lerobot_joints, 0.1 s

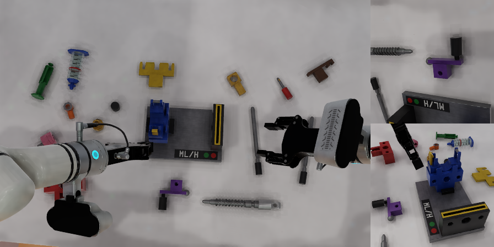R joints 21 108 -79 -67 -113 -82 95, 349 -136 78, 18 66 -73, 97 -25 0, 45. L joints -17 -96 122 97 128 53 -34, 327 89 70, 31 -49 -82, 12 87 -47, 7. Camera 158 9 917, 25 1 -97, 4 -100 0
{"right_j1.pos": 20.5, "right_j2.pos": 108.1, "right_j3.pos": -79.4, "right_j4.pos": -67.4, "right_j5.pos": -113.1, "right_j6.pos": -81.8, "right_j7.pos": 95.3, "right_grip.pos": 71, "left_j1.pos": -17.2, "left_j2.pos": -96.2, "left_j3.pos": 121.7, "left_j4.pos": 97.4, "left_j5.pos": 127.9, "left_j6.pos": 53.2, "left_j7.pos": -34.3, "left_grip.pos": 12}

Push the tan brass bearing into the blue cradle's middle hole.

{"right_j1.pos": 20.5, "right_j2.pos": 108.1, "right_j3.pos": -79.4, "right_j4.pos": -67.4, "right_j5.pos": -113.1, "right_j6.pos": -81.8, "right_j7.pos": 95.3, "right_grip.pos": 70, "left_j1.pos": -15.9, "left_j2.pos": -87.7, "left_j3.pos": 123.2, "left_j4.pos": 92.5, "left_j5.pos": 112.9, "left_j6.pos": 44.0, "left_j7.pos": -6.6, "left_grip.pos": 25}
